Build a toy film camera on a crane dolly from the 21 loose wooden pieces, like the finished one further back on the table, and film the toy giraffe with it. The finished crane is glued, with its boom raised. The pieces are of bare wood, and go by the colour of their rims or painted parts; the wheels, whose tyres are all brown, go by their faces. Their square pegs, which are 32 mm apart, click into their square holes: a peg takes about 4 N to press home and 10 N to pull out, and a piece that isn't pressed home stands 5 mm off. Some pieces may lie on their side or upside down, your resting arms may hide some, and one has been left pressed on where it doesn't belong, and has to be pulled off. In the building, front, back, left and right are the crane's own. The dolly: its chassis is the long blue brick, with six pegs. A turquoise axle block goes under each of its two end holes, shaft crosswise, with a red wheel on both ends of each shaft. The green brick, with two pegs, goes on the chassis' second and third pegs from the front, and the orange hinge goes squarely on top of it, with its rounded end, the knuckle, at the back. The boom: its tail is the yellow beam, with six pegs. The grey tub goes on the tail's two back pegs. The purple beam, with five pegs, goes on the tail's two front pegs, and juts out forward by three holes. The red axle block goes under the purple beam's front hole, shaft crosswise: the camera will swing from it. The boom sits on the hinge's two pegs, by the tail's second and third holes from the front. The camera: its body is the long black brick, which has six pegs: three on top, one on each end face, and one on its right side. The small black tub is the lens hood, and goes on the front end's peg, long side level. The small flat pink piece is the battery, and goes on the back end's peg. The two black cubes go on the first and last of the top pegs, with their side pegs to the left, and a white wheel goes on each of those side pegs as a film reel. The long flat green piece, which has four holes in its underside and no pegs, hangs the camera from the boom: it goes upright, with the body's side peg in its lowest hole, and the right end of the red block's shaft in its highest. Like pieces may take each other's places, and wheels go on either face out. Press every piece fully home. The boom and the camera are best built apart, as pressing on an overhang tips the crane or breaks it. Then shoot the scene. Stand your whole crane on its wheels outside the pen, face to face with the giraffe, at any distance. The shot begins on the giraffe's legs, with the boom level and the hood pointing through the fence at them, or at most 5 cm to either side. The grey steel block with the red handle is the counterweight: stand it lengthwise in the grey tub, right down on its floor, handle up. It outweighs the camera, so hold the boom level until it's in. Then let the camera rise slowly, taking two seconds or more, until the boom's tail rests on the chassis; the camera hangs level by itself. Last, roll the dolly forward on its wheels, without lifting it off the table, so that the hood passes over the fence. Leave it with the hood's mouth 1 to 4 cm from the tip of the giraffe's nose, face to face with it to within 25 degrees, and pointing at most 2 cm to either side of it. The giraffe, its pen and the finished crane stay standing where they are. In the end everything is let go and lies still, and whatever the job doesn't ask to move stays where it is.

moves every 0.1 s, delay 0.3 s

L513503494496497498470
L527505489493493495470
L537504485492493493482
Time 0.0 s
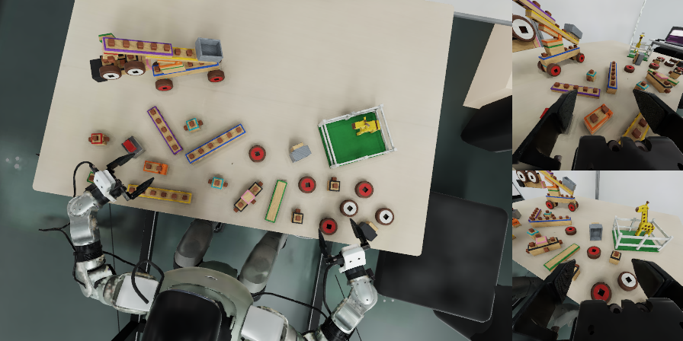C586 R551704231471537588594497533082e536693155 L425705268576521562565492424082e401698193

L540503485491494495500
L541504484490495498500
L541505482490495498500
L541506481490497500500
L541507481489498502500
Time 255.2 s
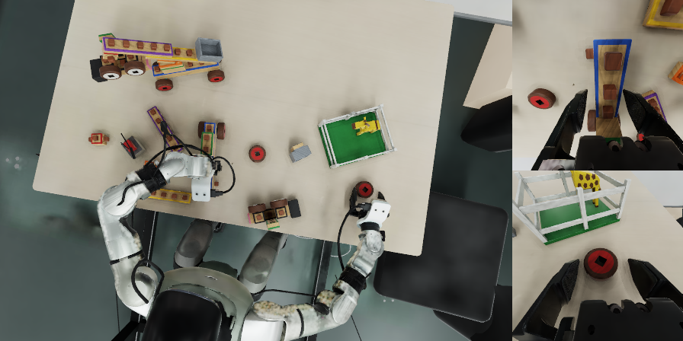C586 R582731255513550585599502484071e547689184 L465723268499600506400499506052e428664245

R497506504 L500504502
R497504502
R496504502
R496503502
R495502502
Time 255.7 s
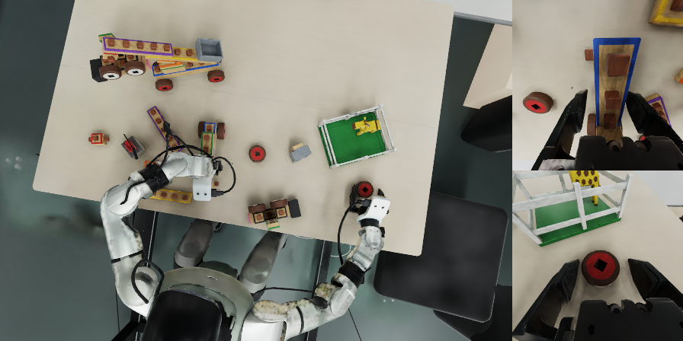C586 R583732256513551585599501484071e546689187 L466725268500600506400499506052e429665246

R495502502
R496501502
R498501501
hold
hold
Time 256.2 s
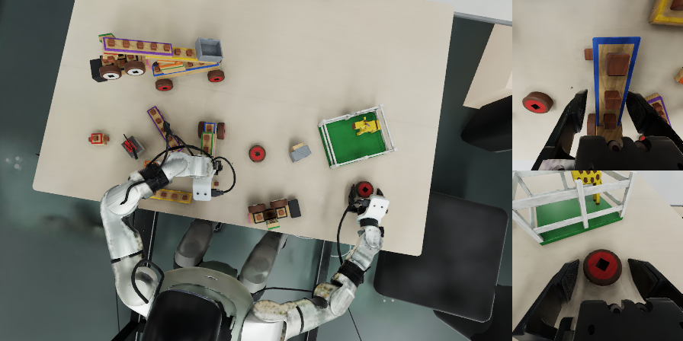C586 R582733256512551585599501485071e546690188 L466725268499600506400499506052e429665246

hold
R500500501501500500460 L500500500500500500460
R500500501501500500460 L500500500500500500460
R500500500500500500460 L500500500500500500462
R501500499500501500460 L500500500500500500470
R501500499500500500460 L500500500500500500470
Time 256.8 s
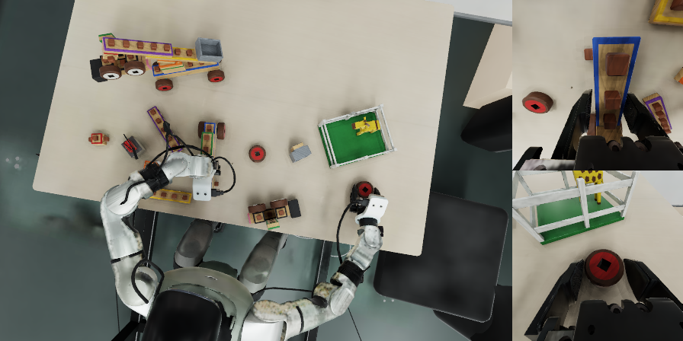C586 R581733257512550586599501486051e546690188 L466725269499600506400499506031e429665246

R501500499500500500460 L500500500500500500470
R497487498501498498490 L501486499500498498490
R492474498502496496490 L501473499499496496490
R478467499507491493490 L504466499497491491490
R467465503512486491490 L510467498495488486490
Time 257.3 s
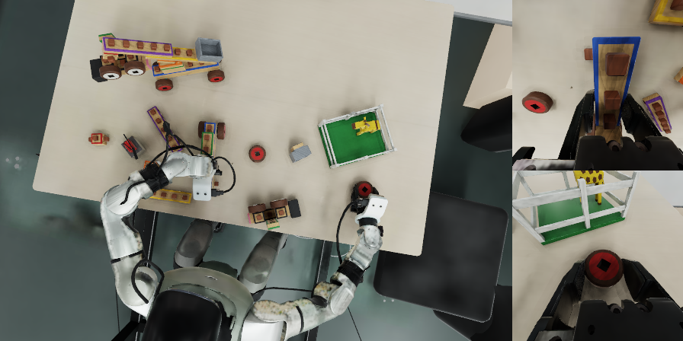C586 R582732256512551585599500486051e546689185 L465725269499600507400499506031e428665245

R462467503514484489490 L510471498493485484490
R463464504515483488490 L511472498493484484490
R464466502515483487490 L511473498493484484490
R464468501514483486490 L511473498493484484490
R464470500514483486490 L511474498492484485490
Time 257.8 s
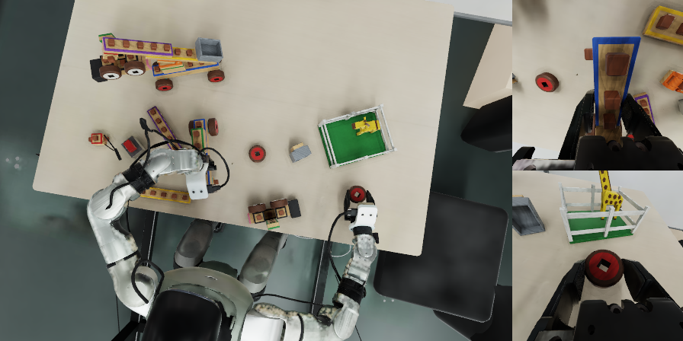C586 R570722253502541591599487504051e548685174 L465714269513599501402513485031e423661243

R464471499514483486490 L511474498491484485490
R464472497514483486490 L511475497491484485490
R464473497514484486490 L511475497491483486490
R464473496514484486490 L513477496490483486490
R464474496513483486490 L514478497489484487490
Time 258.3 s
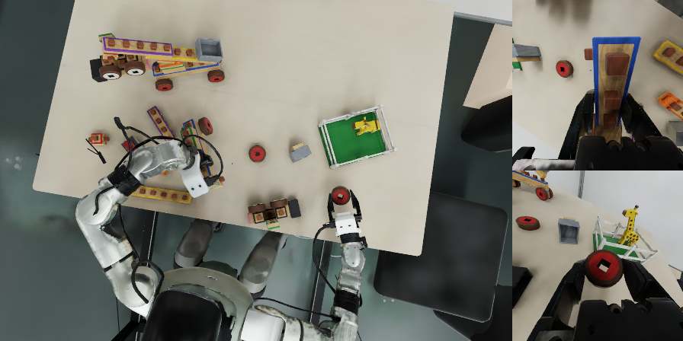C586 R555712252485526595591466524051e547683168 L467706268533594495414528458031e418660241

R464475495513483486490 L515478497489484487490
R464476495513483486490e498502495 L515479496488484488490
R464478494512484487490e498502495 L515480495488484489490
R464477494512484487490 L517482495487484489490
R463479493512484487490 L518484495486484490490
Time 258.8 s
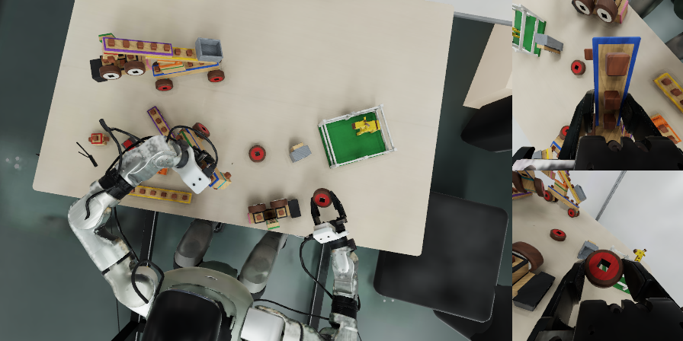C586 R540703250465514593574444536051e547681165 L471699267549587491433531432031e415659239

R464478493512484487490 L519485494486485490490
R464479493512484487490 L520487493485485491490
R464478494512483487490 L522488492484486492490
R464478494512484487490 L523490491483487493490
R464480494512484487490 L524491491483487493490
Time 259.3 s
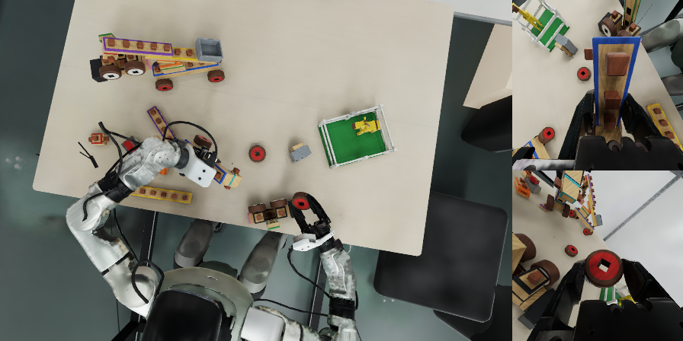C586 R524695247446509584552425541051e547681165 L477695265562578487456521413031e415658239

R465481494511484487490 L524491491482488494490
R469483496510486489490 L522492491483490495490
R476490496507489492490e502502509 L517493493487493496490e508507505
R482494502505492494490 L514492496489494496490e508507504
R486496507504493495490 L515492496489495496490
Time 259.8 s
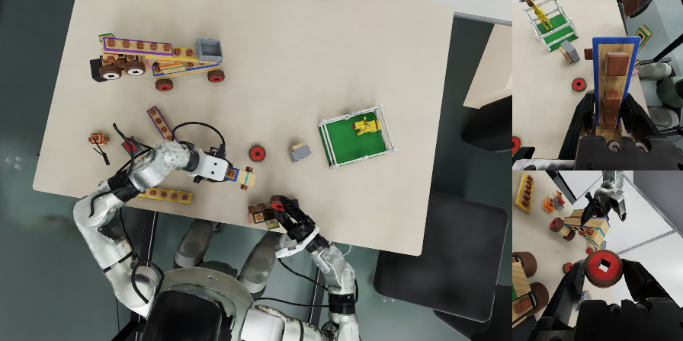C586 R509685246429507570525410535051e549680170 L486695261569569481474498403031e419659241

R488498508503494496490 L514491496489495496490
R492502507501496497490 L512492496491496497490
R497503504 L510493496492497497490
R500502502 L511494496492498497490
L511493496491498497490
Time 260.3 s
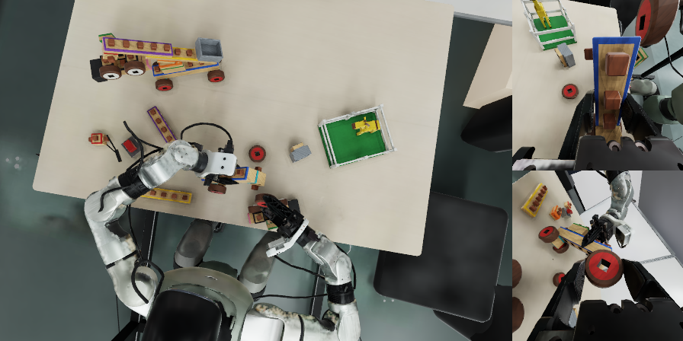C586 R502683248422509561513406530051e550681176 L491694260573564476483483403031e423661243

L511493496491498498490
L510493496491497498490
L508492496494498497490
L506492497497500497490
L504493498
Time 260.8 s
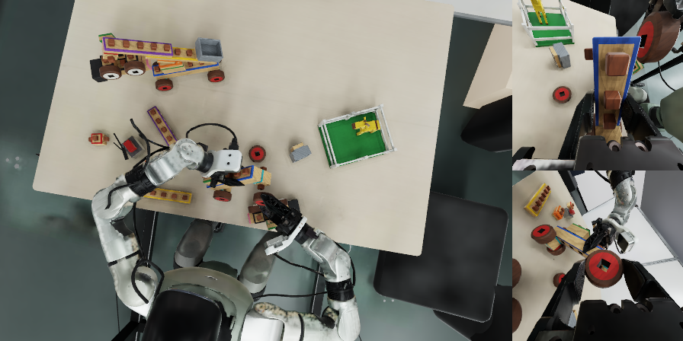C586 R502683248421510561512406531051e550681177 L494695259574561472488471405031e425662244

L503494498
L502494498
L503494498
L503494498
L502495499
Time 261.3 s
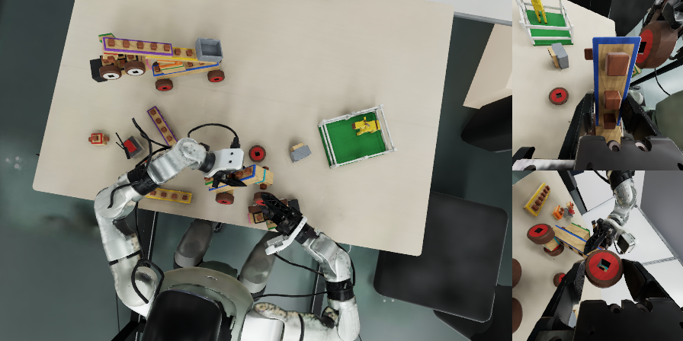C586 R502683248421510561512406531051e550681177 L495694259575560471488469406031e426662245

L501496500
L501497500
hold
hold
hold
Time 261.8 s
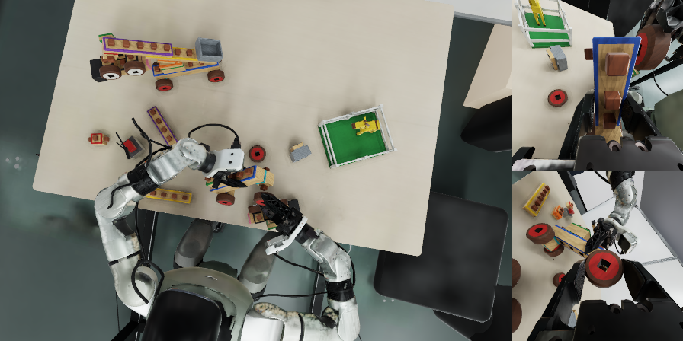C586 R502683248421510561513406531051e550681177 L495693258575559470487469406031e426662245

hold
R499500503
R498501506
R497502508501499500490
R498503505
R499504504
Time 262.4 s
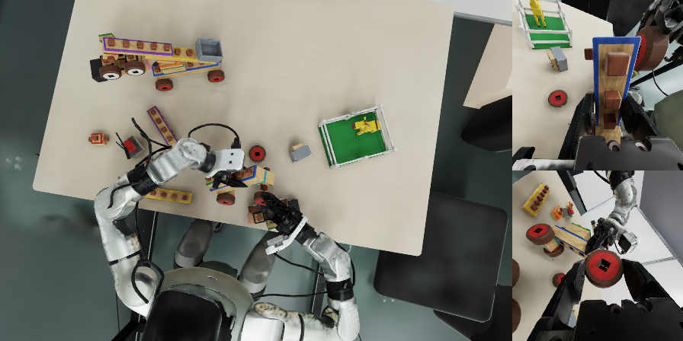C586 R502683249421509561513406530051e550682178 L496693258576558470487469406031e426662245

R499504503
R500504504
R500505503
R500504502
R500503501
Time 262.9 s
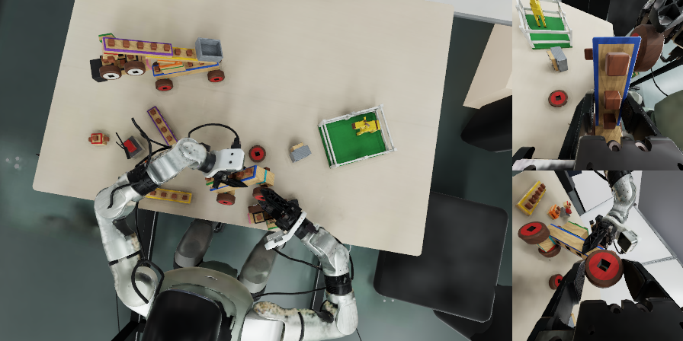C586 R502683251421508561514406530051e549683180 L496693258576558470487469406031e426662245

R500502501
R500502501
R500502501
hold
hold
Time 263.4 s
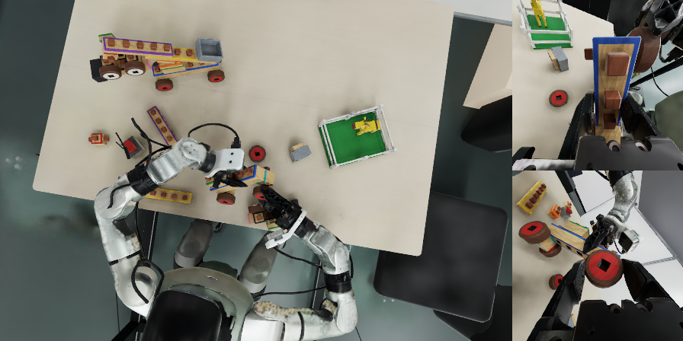C586 R502684252421508560513406531051e549684181 L496693258576558470487469406031e426662245

hold
R500500500
R500500499501501500490
hold
R499500500
hold
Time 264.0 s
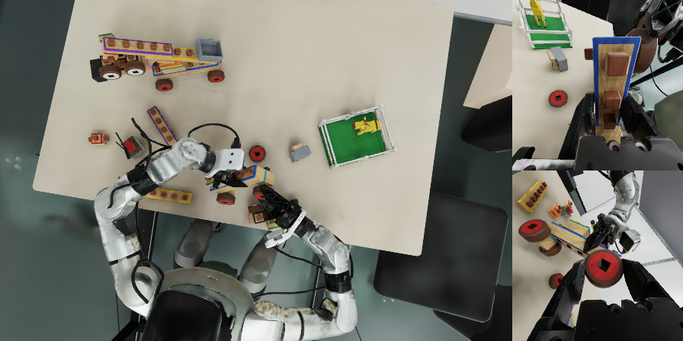C586 R502684252421508561513405530051e549684181 L496693258576558470487469406031e426662245

R500500501
hold
hold
hold
hold
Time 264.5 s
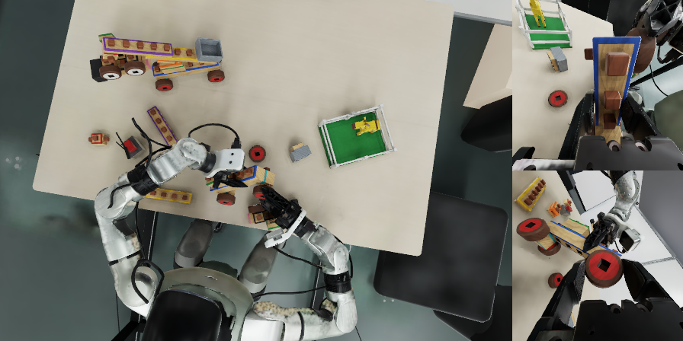C586 R502684252421508561513405529051e549684181 L496693258576558470487469406031e426662245

R502502504499501500490 L501499496499501499490
R504503508 L502498492498503498490
R508506512498504500490 L503495486496507497490
R510508514496505501490 L505493479494510496490
R510507512496505501490 L505493479494510496490
R509507510497506498490 L505494482496509496490
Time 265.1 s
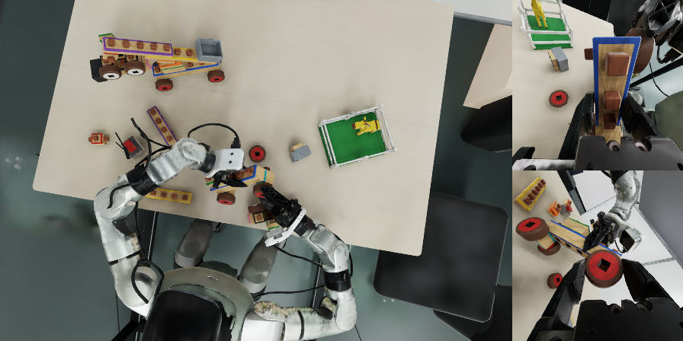C586 R501684253421508560513405529051e549684182 L495693258576558471487469406031e426662245

R509507509498507496490 L505493482496509496490
R509506509498507497490 L505493482496509496490
R509505509498506499490 L505493482496509496490
R507504506498504500490 L504495485497507497490
R506503503498503500490 L504496489498505498490
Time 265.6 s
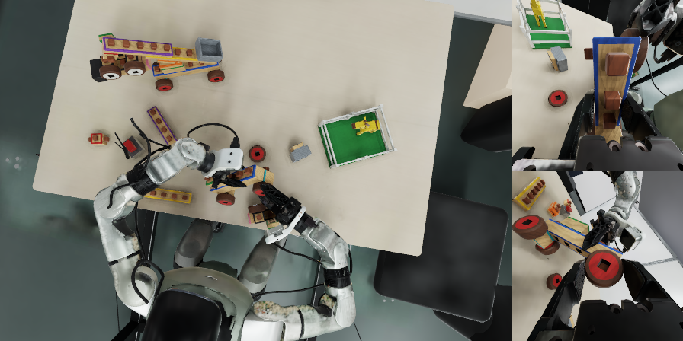C586 R501685254421508560512405529051e549685183 L495693258576558470487469406031e426662245

R504502502499502500490 L503497491498504499490
R503501501 L502499493499503500490
R502500499500501500490 L502499496499502500490
R501499498 L501500498500500500490
R500498498501500500490 L501501502501499501490
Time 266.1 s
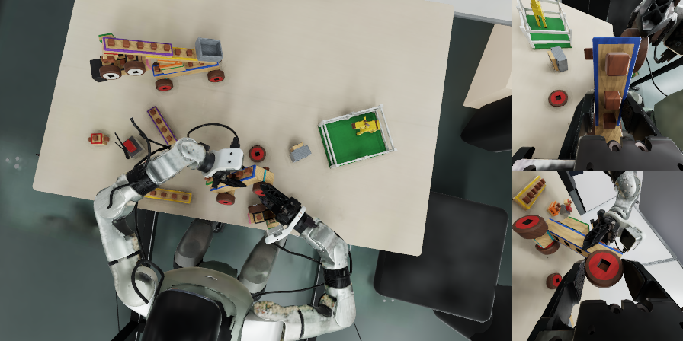C586 R501685254421508560512405529051e549685183 L495693258576558470487469406031e426662245

R499498498
R500498499
hold
hold
R500499500500500500521
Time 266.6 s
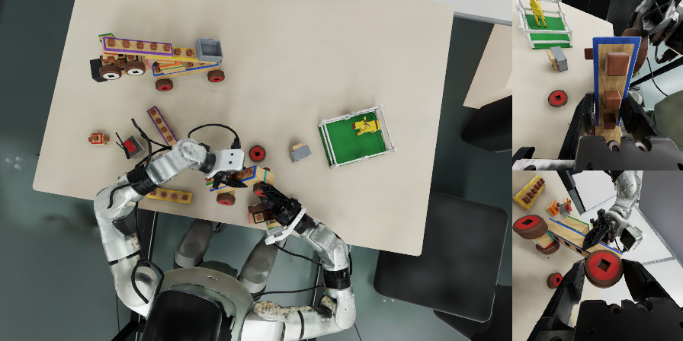C586 R502685254421508561513405529051e549685182 L496693258576558470487469406031e426662245

R500499499500500500521
R500499499500500500518
hold
hold
hold
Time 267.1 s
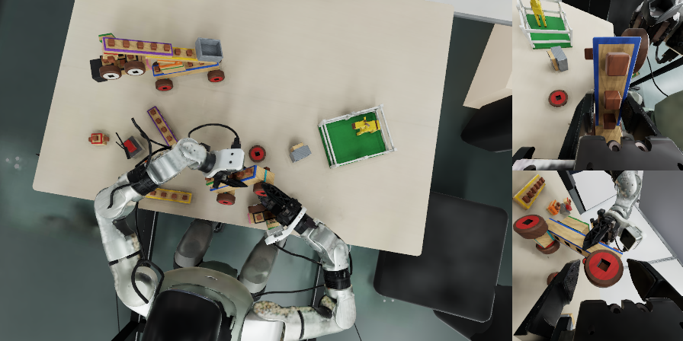C586 R502685253421509561513405529070e549685182 L496693258575559471487469406031e425662244

hold
R508501496498500501500 L487494504502498494490
R515502492496501502500 L474488509504496488490
R518503491496502502500 L472486509504496486490
R512506498493504504500 L473489505505498485490
R507510505489505506500 L471492507505498484490
R505512507488505506500 L472494508505498486490
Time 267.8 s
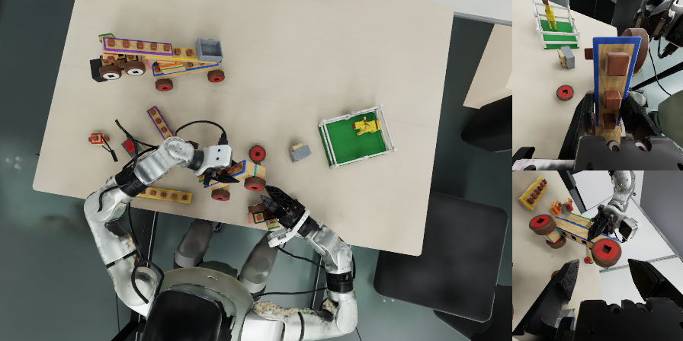C586 R506686251422510562514407533070e549683180 L488691262582553478491473404031e419663242

R502517509486506507500 L487494503504500491490
R501519512484507508500 L497495500502501496490
R499522515481508509500 L500498499
R498523515480508509500
R497524515480508509500
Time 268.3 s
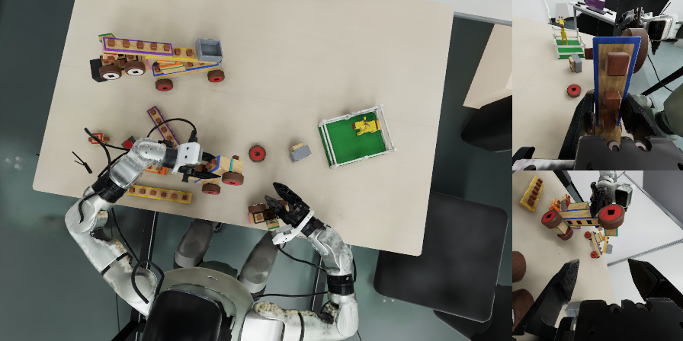C586 R508691254427514567526415546070e549683179 L479689264589542482490480402031e410666237

R497524515480508509500
R496524516480508510500
R496525516480508509500
R496525516480508509500
R498526516480508509500
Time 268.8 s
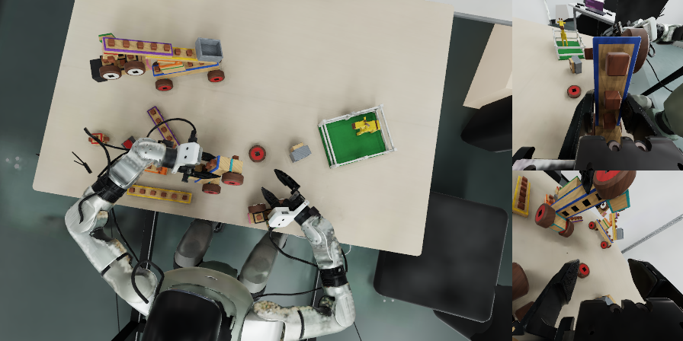C586 R507699261433524570543435563070e548686184 L479689264589541482490480403031e410666237

R498526516479508509500
R498526515479508509500
R498526515480508508500
R498526515480508508500
R497524516481508508500
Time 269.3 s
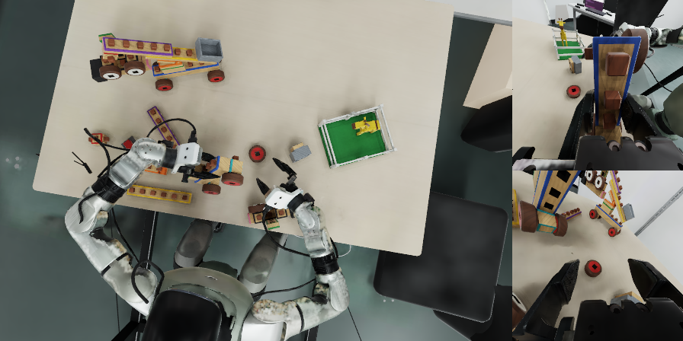C586 R505708268437534569558462572070e545689191 L479689264589541482490480403031e410666237

R497522514482507508500
R498518510486505506500
R498515508490504504500
R497512507493502502500
R496510506495501502500
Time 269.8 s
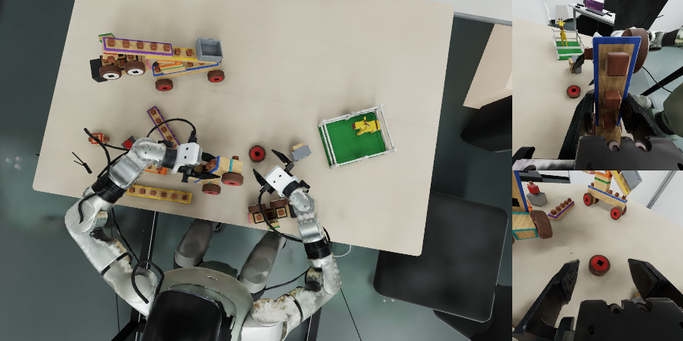C586 R504717275440545566570489571070e541692199 L479689264589541482490480403031e410666237

R496508506496501501500
R495508505496501502500
R495507505496501501500
R496507505496501501500
R496504504
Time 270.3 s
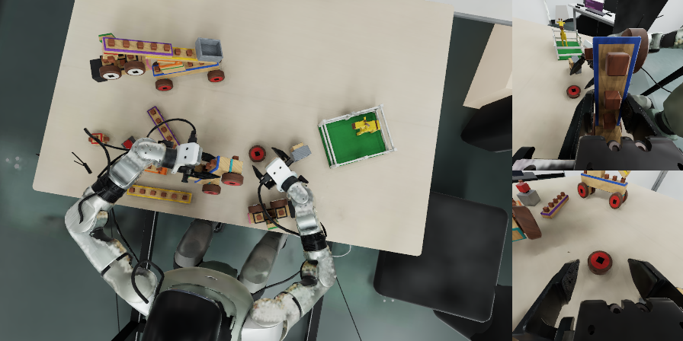C586 R503722277441548564573497569070e539692202 L479689264589541482490480403031e410666237

R497501503
R497499502
R496499502
R495499501
R495498501
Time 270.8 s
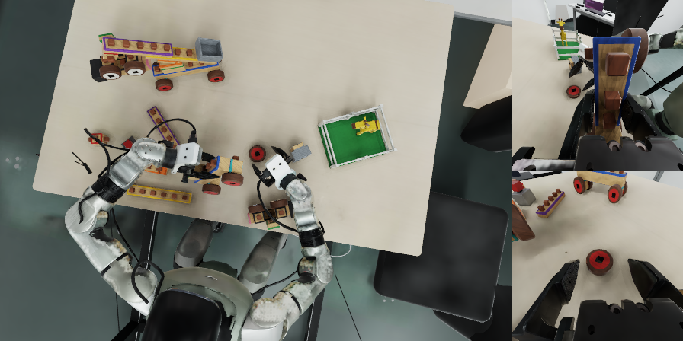C586 R503724278442550564574501567070e538693204 L479689264589541482490480403031e410666237

R497498501
R498499501
hold
hold
hold
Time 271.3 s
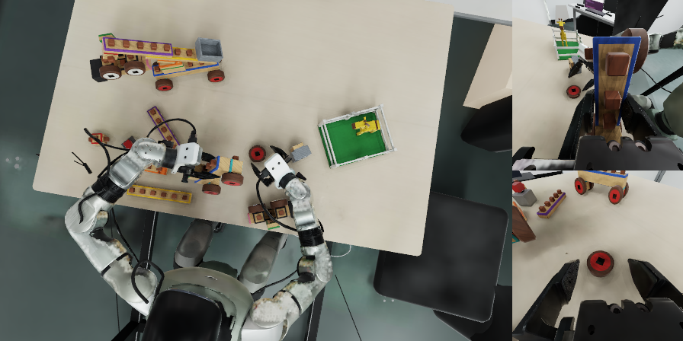C586 R502723278441550563573501568070e537693205 L479689264589541482490480403031e410666237

hold
R497507503
R495513505
R495516505
R497514505
R497511504
R498509504
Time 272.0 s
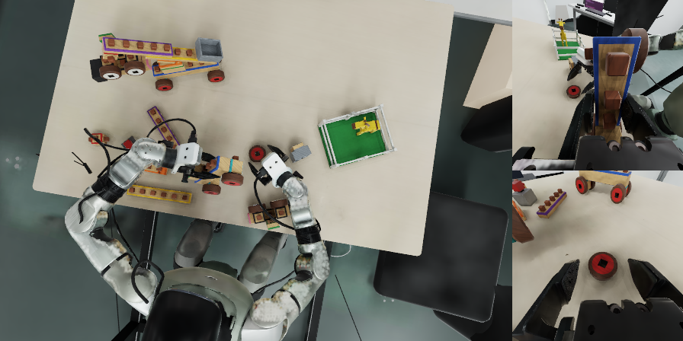C586 R500727280440550563573501568070e535694206 L479689264589541482490480403031e410666237

R499508503
R498508503
R497508503
R498507502
R499505501
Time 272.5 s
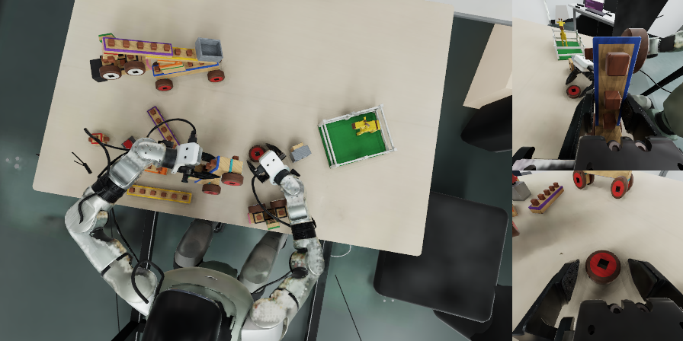C586 R499730281441550563573501568070e533695208 L479689264589541482490480403031e410666237

R500502500
hold
hold
hold
R499500500500499500460
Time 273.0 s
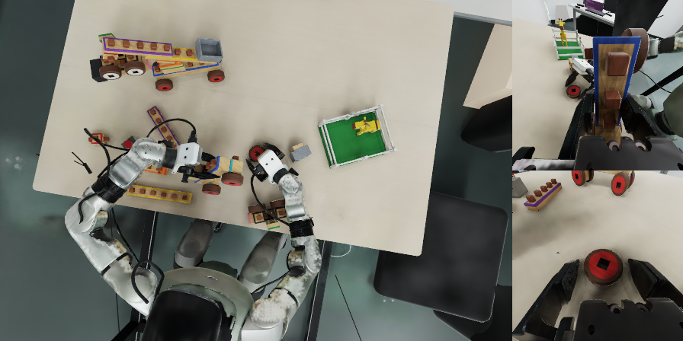C586 R499732282441550563574501568070e531696208 L479689264589541482490480403031e410666237

R500500500500499500460
R500500500500500500460
R500501500500500500460
R500500500500500500460
R500501500500500500460
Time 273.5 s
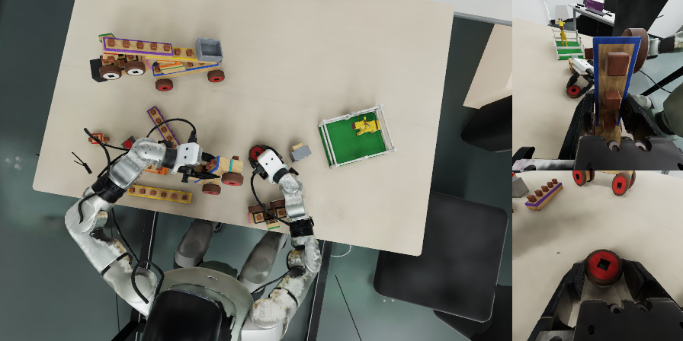C586 R499732282441550563573501568051e531696209 L479689264589541482490480403031e410666237

R499488499501498500490
R499476498503497499490
R497471496507491498490
R495472495510487498490
R495478494512484498490 L486506501493499502490
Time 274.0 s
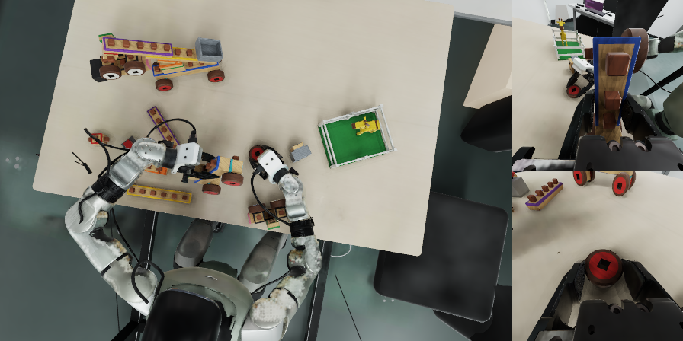C586 R499730281440551562572498570051e532695208 L479689264589541482490480403031e410666236

R496482493513483496490 L472512502486498505490
R497489495509489497490 L474512503487498505490
R499491496509489497490 L480513501484498506490
R499490495511487497490 L483514499482498506490
R499489493513484496490 L492516496478497507490
